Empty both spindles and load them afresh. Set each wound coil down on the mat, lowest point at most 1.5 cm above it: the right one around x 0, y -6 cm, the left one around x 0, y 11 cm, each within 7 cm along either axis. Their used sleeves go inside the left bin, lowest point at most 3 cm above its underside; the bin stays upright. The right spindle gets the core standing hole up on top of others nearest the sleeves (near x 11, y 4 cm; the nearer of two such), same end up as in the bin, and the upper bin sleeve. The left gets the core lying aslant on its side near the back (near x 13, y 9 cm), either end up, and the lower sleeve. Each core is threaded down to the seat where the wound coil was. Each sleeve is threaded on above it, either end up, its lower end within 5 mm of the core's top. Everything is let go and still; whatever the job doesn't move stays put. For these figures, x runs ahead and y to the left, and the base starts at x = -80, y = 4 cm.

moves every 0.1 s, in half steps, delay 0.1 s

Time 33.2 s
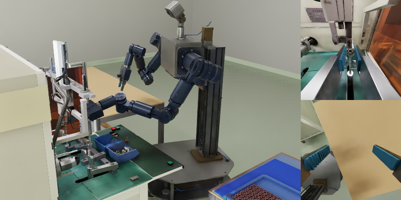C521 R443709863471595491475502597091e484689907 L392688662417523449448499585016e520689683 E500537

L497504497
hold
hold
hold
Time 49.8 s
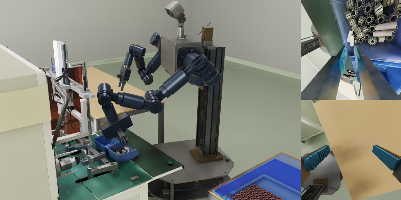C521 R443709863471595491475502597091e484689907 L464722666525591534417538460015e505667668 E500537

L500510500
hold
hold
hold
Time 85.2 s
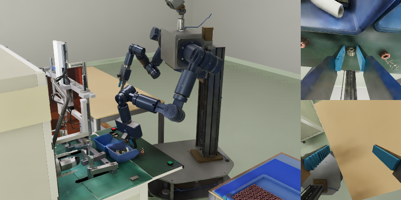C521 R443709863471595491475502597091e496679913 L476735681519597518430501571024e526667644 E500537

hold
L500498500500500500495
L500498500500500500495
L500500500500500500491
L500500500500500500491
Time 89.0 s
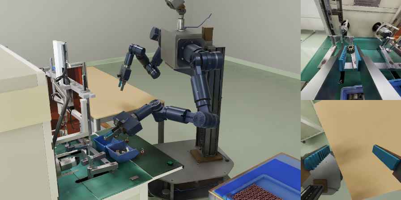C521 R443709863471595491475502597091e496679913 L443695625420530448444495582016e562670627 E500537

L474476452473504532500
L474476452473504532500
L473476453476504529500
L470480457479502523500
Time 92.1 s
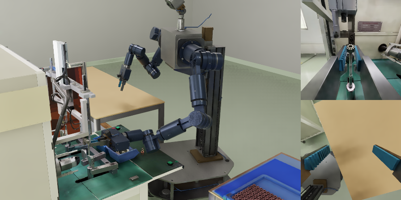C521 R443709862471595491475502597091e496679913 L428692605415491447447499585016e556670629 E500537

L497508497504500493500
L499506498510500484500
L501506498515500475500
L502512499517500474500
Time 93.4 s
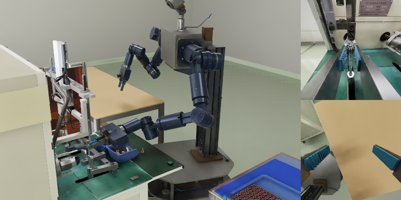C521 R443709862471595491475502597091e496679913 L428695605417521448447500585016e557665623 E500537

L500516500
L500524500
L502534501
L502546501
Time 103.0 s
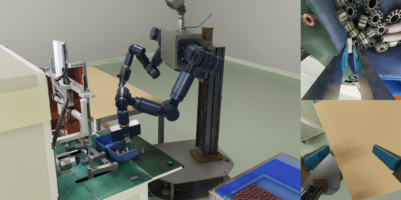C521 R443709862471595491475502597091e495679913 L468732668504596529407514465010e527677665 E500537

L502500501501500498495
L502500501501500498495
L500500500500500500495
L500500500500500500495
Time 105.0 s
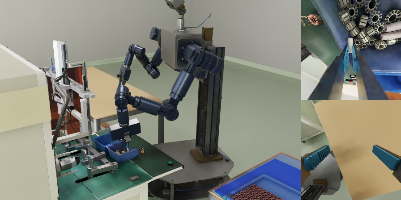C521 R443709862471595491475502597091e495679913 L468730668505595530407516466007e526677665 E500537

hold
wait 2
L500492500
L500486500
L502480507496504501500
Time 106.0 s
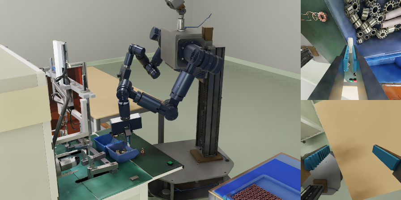C521 R443709862471595491475502597091e495679913 L470724674504598519403509476007e527679669 E500537

L526514550474530505500e529524516
L524522540478528506500e532522504
L525530530479526507500
L518528517486516505500
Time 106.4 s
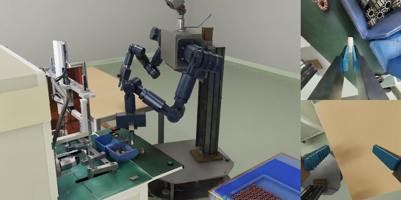C521 R443709862471595491475502597091e495679913 L476729683502600500400502496007e532683672 E500537

L512526509491510502500
L505520503496504501500
L502516501
L500510500
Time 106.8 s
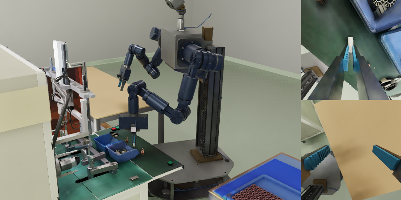C521 R443709862471595491475502597091e495679913 L477733684500600497400500500007e536685673 E500537

L502504501
Le499498489
Le499496489
hold
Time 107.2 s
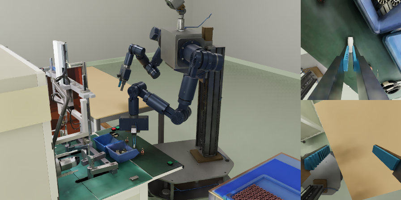C521 R443709862471595491475502597091e495679913 L477734684501600496400501500007e537685672 E500537

hold
L500500500500502500514
L500500500500500500510
hold
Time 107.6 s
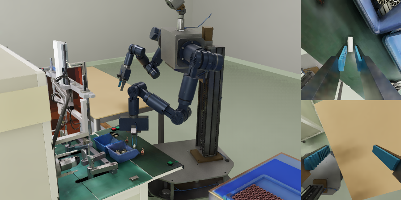C521 R443709862471595491475502597091e495679913 L477734684501600496400501500018e537685671 E500537

hold
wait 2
L499500498504500499500
L499500498506500500500
L501502496513500499500
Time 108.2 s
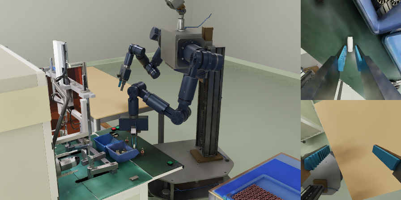C521 R443709862471595491475502597091e495679913 L477734684501600498400501500018e537685670 E500537

L502504494521500499500
L500504494523500500500
L500504494525500500500
L500504492525500500500
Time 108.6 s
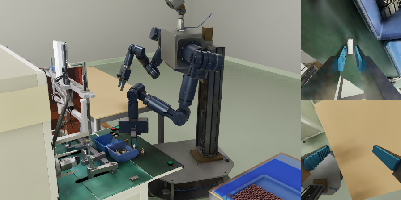C521 R443709862471595491475502597091e495679913 L477735683501599513400501501018e539685668 E500537

L500504494523500500500
L499502496516500500500
L499500496510500501500
hold
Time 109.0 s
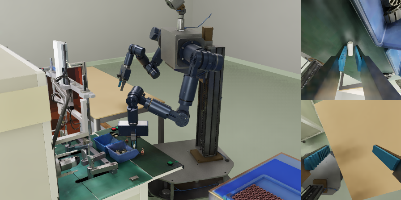C521 R443709862471595491475502597091e495679913 L477736682501596527400500501017e540685665 E500537

hold
hold
hold
L498498499500498500495
L498500499500498500495
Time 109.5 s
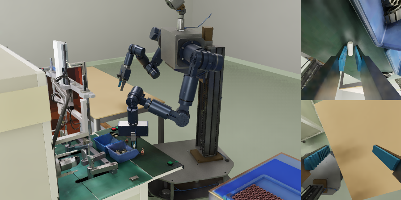C521 R443709862471595491475502597091e495679913 L477736682500596528400500501014e541685664 E500537

L500500500502500501493
L500498500502500501495
L500498500500500500495
L500500500501500498495
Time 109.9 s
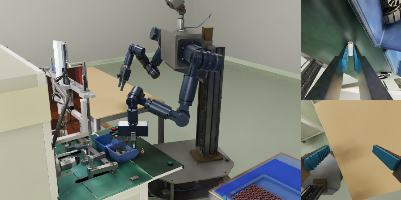C521 R443709862471595491475502597091e495679913 L477736682500596528400500501009e541685664 E500537

L500500500502500501495
L499498498502500501495
L500500500500500500495
L500498500500500500506
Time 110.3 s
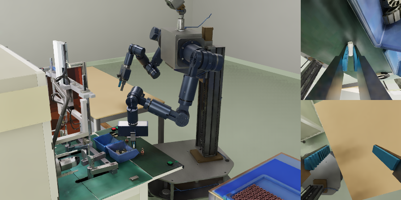C521 R443709862471595491475502597091e495679913 L477736682501596528400500501009e540685664 E500537

hold
hold
hold
L500494500
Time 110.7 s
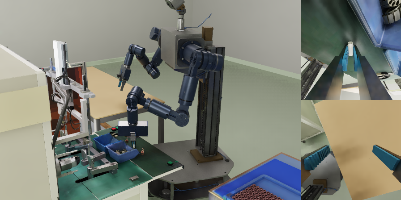C521 R443709862471595491475502597091e495679913 L477736682501596527400501501009e540684664 E500537

L498486499
L495464497
L491444494
L485436486495502505500
L481434478490506508500
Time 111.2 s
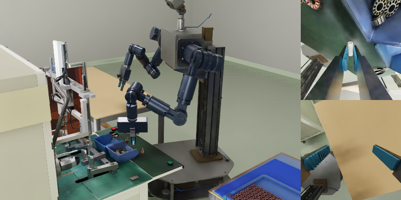C521 R443709862471595491475502597091e495679913 L476726680500597525400500501009e536682663 E500537

L476448467480508513500
L474462458473510517500
L475472454470512519500e498486460
L473476453468514518500e504484455
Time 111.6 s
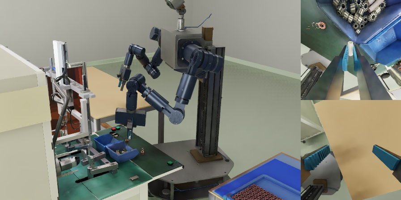C521 R443709862471595491475502597091e495679913 L471717672490599507401490510009e533680659 E500537

L474476451466514518500
L474476450466512520500
L474478451466512520500
L474478452466514520500
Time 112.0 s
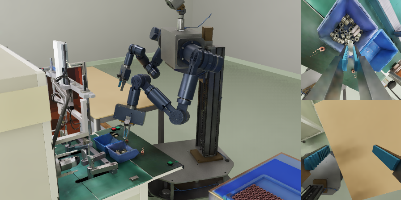C521 R443709862471595491475502597091e495679913 L464712661475595482405479523009e535677651 E500537

L474476452468514518500
L476476450466512518500
L476476450466512520500
L474476452466514520500
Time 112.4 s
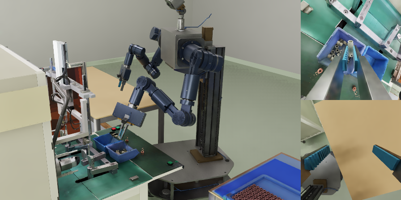C521 R443709862471595491475502597091e495679913 L459707650459583462412474539009e539676644 E500537

L474476452466512518500
L474476450466512518500
L476476450466514520500e542504482
L476476450464514519500e549508488
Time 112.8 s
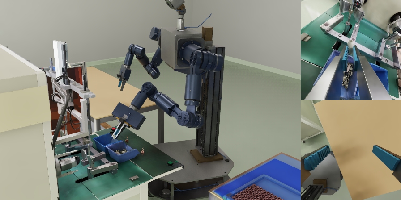C521 R443709862471595491475502597091e495679913 L452701640442563448421473555009e545674637 E500537

L476478452466512518500
L474476452466512518500
L476476450464512519500e543496480
L476474452464514519500e545498485
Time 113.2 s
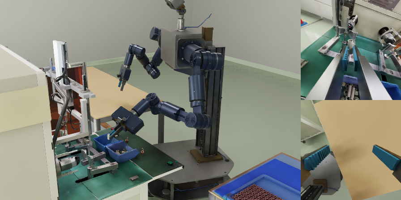C521 R443709862471595491475502597091e495679913 L447696630430538440430478568009e554673632 E500537

L475478454466514518500
L476476450466512518500
L476474450464512517500
L474474450464512519500
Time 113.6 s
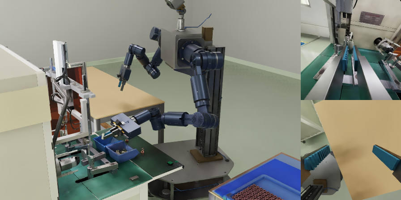C521 R443709862471595491475502597091e495679913 L441690620420512441440488579009e559671628 E500537

L474478452469510516500
L471476455472510513500
L471480461481506509500
L471484467488502505500e485496500
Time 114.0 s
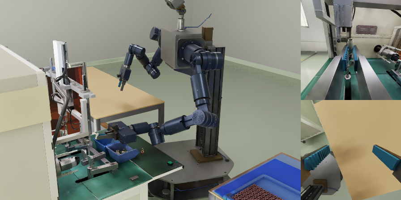C521 R443709862471595491475502597091e495679913 L435686611416492447447498585009e559667625 E500537

L479488478495500503500
L488494484
L494496490
L500498494
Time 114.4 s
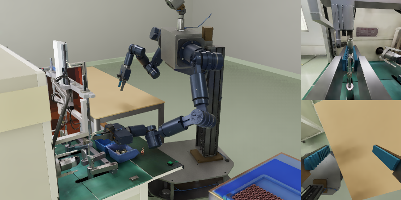C521 R443709862471595491475502597091e495679913 L432685608415489448447499585009e557667625 E500537

L502498494
L500498494
L500498494
L500496494
L501498496
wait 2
L499504498
L499508498
L499514498
L499518496
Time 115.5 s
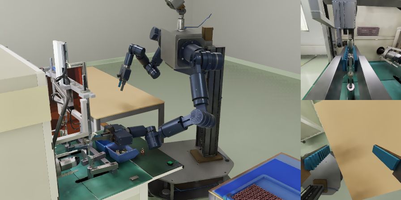C521 R443709862471595491475502597091e495679913 L432687607416489447447499585009e556667625 E500537

L495514495
L493510496
L495506497
L496502499
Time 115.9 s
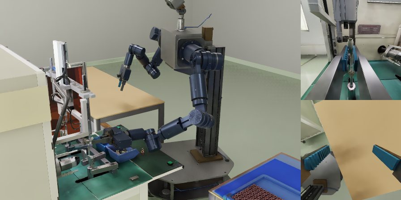C521 R443709862471595491475502597091e495679913 L431689606416489447447499585009e555668626 E500537

hold
hold
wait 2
L498500499
L496502499
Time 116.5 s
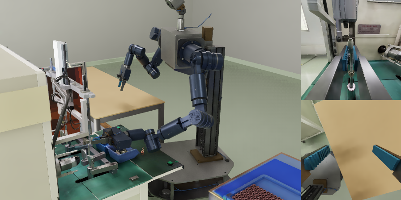C521 R443709862471595491475502597091e495679913 L431689606416489447447499585009e555668626 E500537

L494502498
L494504498
L492506498
L492504498
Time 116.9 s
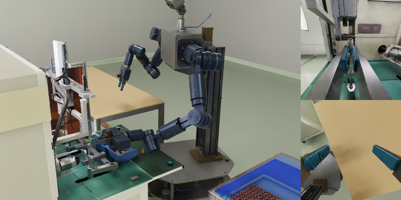C521 R443709862471595491475502597091e495679913 L430691605416489447447499585009e554668627 E500537

L493504496
L495506497501500498500
L499506498507500489500
L501506498511500482500
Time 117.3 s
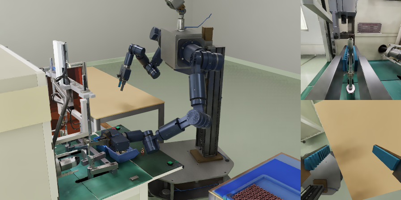C521 R443709862471595491475502597091e495679913 L428691605416491447447499585009e553668627 E500537

L501506498515500475500
L501504498519500470500
L501506498520500472500
L501508496517500476500
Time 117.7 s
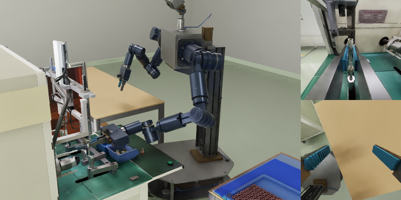C521 R443709862471595491475502597091e495679913 L428693605417517448447500585009e555662622 E500537

L500506500510500484500
L501504498506500491500
hold
hold
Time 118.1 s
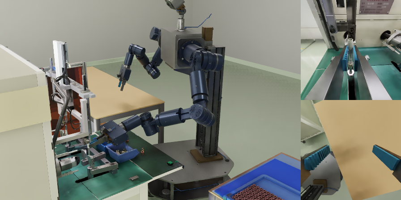C521 R443709862471595491475502597091e495679913 L428694605418527449447499585009e555658619 E500537

hold
hold
L500502500500500500508
L500506500
L500512500
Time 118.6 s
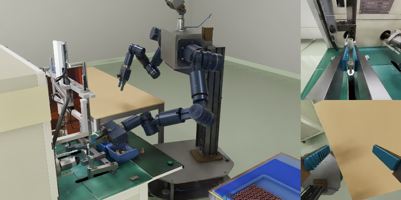C521 R443709862471595491475502597091e495679913 L428694605418527449447499585009e555659619 E500537

L500516500
L500524500
L500530500
L499530502
